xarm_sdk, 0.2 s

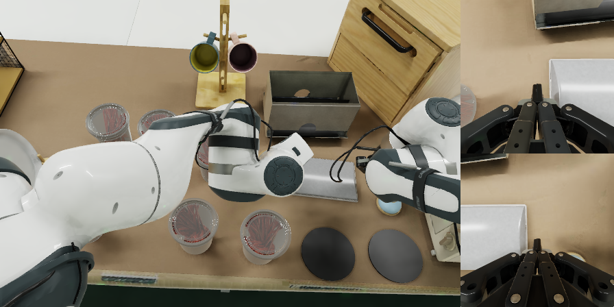R 457 -384 54, 17 -1 -99, -8 -100 0, 0. L 478 -106 56, 57 -3 -82, -7 -100 -1, 0. Camera 2 6 857, 53 -1 -85, 3 -100 4
right.set_servo_cartesian([456.8, -383.6, 54.5, 180.0, -9.6, -4.4])
right.set_gripper_position(4)
left.set_servo_cartesian([477.7, -105.9, 56.0, -179.4, -34.7, -4.5])
left.set_gripper_position(3)

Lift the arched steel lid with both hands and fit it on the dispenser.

right.set_servo_cartesian([456.8, -383.5, 49.9, 180.0, -9.7, -4.5])
right.set_gripper_position(0)
left.set_servo_cartesian([477.9, -105.7, 52.3, -179.5, -34.6, -4.5])
